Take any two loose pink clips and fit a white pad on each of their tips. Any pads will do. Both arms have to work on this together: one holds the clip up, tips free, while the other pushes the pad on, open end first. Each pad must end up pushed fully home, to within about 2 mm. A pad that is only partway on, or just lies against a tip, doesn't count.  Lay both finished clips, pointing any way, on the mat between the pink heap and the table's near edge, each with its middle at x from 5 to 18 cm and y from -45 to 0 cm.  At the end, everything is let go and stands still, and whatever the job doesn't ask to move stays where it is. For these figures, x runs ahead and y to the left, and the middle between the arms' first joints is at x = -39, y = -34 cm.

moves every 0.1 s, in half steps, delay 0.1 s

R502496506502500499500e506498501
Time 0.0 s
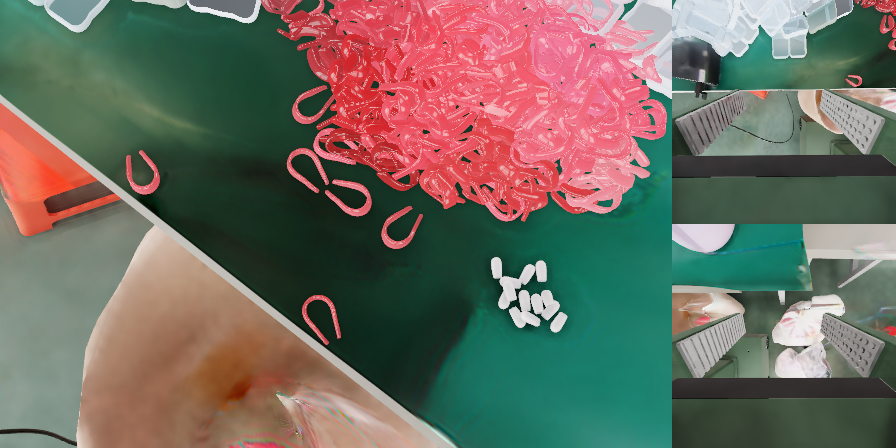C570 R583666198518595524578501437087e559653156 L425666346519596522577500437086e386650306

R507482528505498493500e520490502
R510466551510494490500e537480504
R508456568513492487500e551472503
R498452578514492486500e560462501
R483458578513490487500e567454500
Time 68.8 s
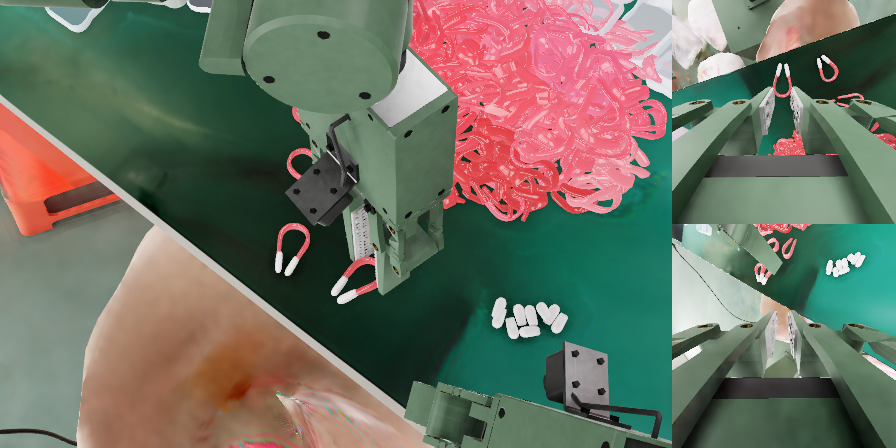C570 R515672279460586532588546486014e566631187 L508683305506598483441517579020e429606316

L498532491512512518500
L500536497506504508500
L500530497
L500520497
L500512500
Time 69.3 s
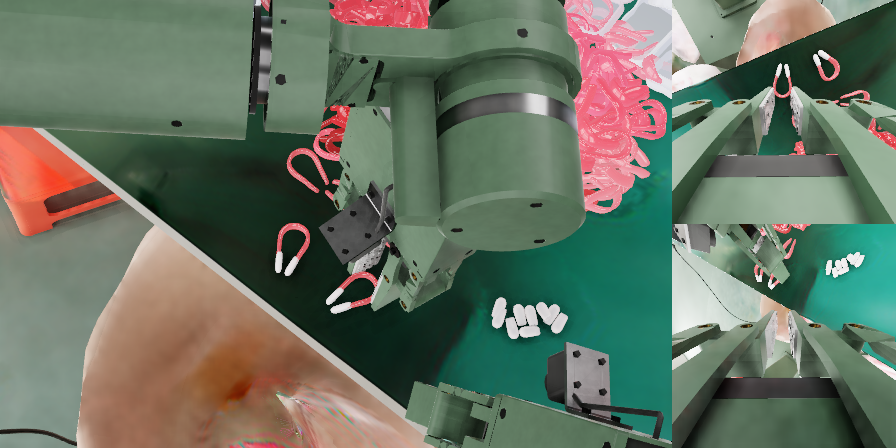C570 R516672279460586533587546485014e565632187 L508692305489599494447499585020e444597297

L500508500
Le499510496
Le497512500
L499500496
hold
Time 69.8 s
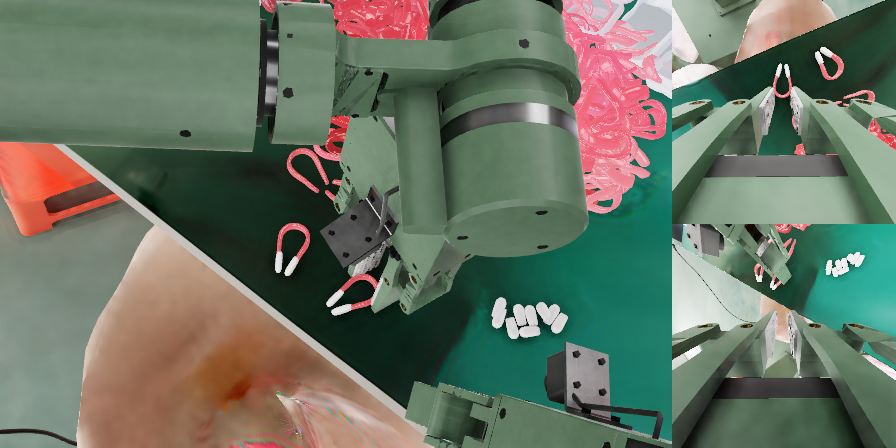C570 R516672279460586532588546486014e565632187 L508693305489599494447499585020e445597295

hold
hold
hold
hold
hold
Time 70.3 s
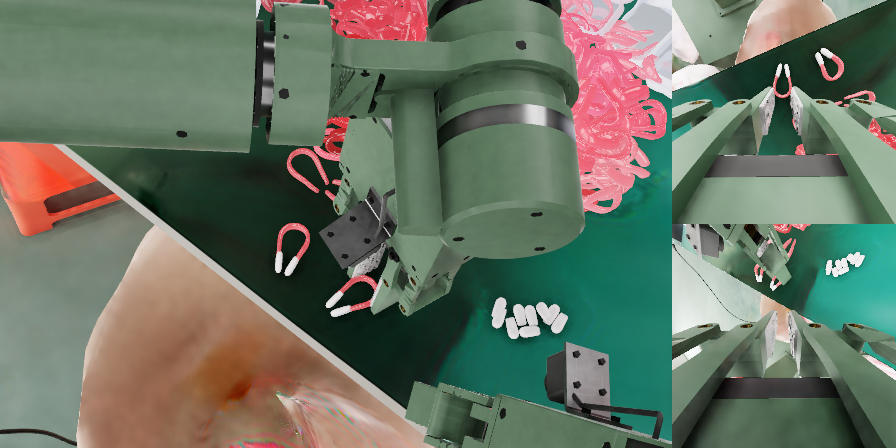C570 R516672279460586532588546486014e565632187 L508693305489599494447499585020e444598296

hold
hold
L500500500500500500514
L500500500500500500513
L500500500500500500511
hold
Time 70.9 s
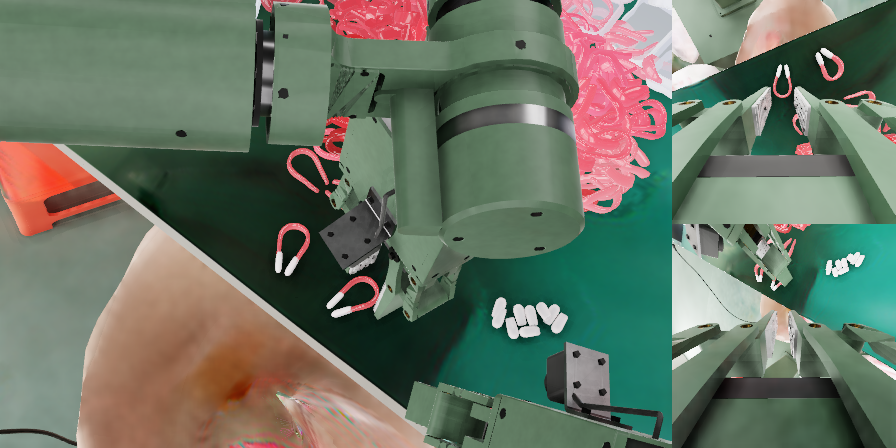C570 R516672279460586532588546486014e565632187 L508693305489599494447499585030e444598296

hold
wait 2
L500488500
L500476500
L501460502
L501448502
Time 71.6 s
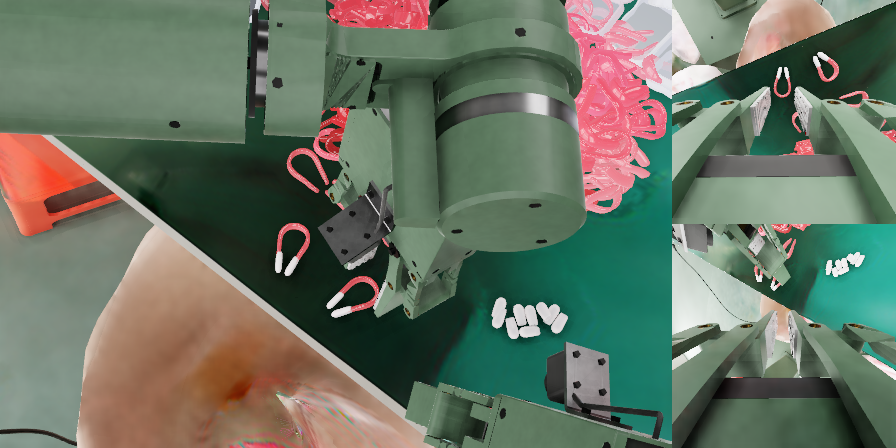C570 R516672279460586532588546486014e565632187 L508689305489599494447499585031e444598297

L503444500
L503444500
L503468500
L501492502
hold
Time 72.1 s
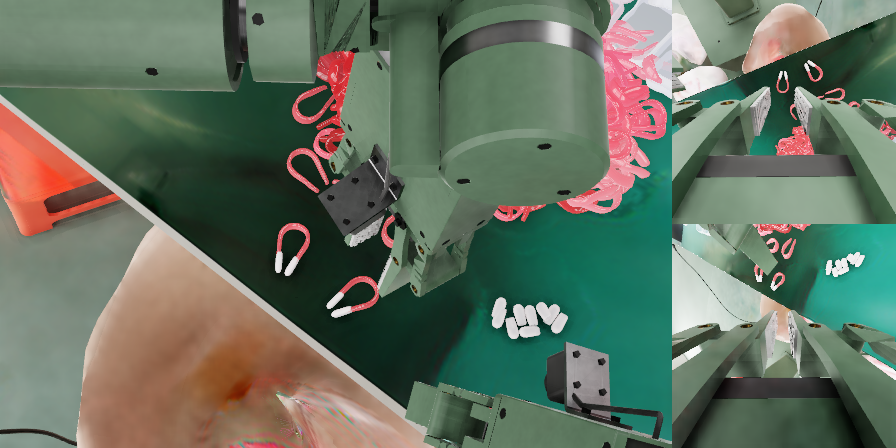C570 R516672279460586532588546486014e565632187 L508678305489599494447499585031e444594299

hold
hold
hold
hold
hold
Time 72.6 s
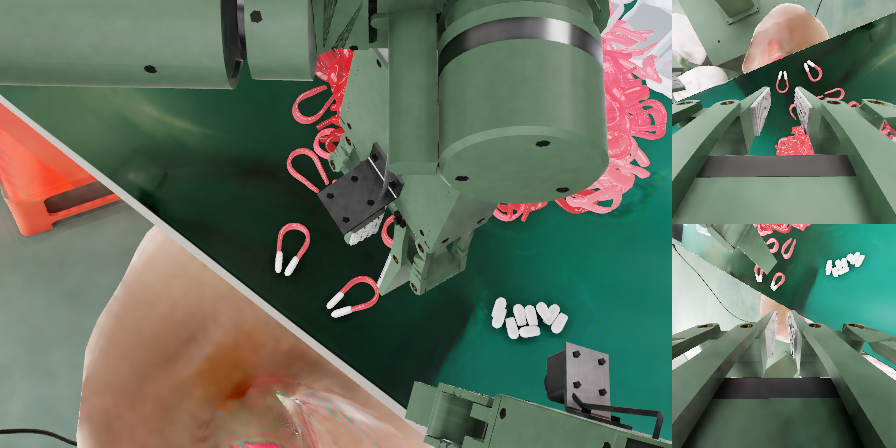C570 R516672279460586532588546486014e565632187 L508677305489599494447499585031e443594299

hold
hold
hold
hold
hold
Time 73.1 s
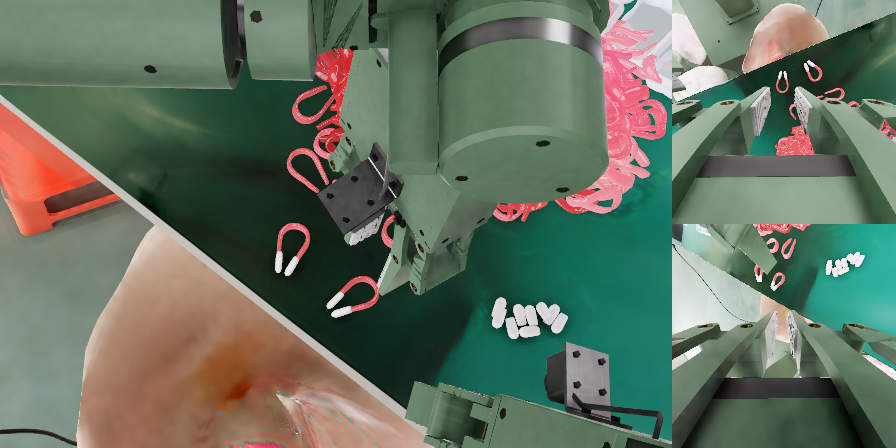C570 R516672279460586532588546486014e565632187 L508677305489599494447499585031e443594299

hold
hold
hold
hold
hold
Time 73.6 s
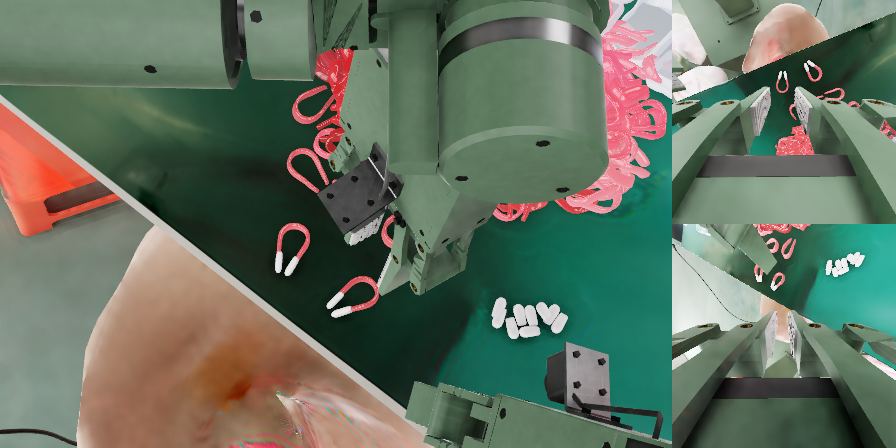C570 R516672279460586532588546486014e565632187 L508677305489599494447499585031e443594299

done
